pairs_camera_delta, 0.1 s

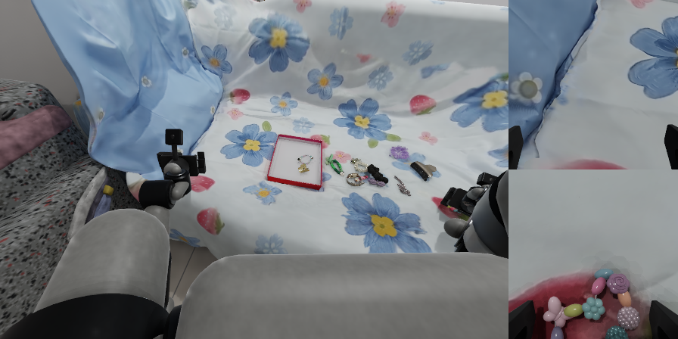R 734 126 700, 41 16 90, 77 47 -44, 71. L -219 -46 644, -2 -42 91, 100 -1 2, 89. Base. Camera 617, 1 -69 -72

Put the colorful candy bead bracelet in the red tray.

R: position x=+0 y=+0 z=+0 rotation rx=+0.2 ry=+0.0 rz=+0.0 grip=-1 | L: position x=+0 y=+0 z=+0 rotation rx=+0.1 ry=+0.0 rz=+0.0 | base forward=+0 left=+0 turn_left=+0.0
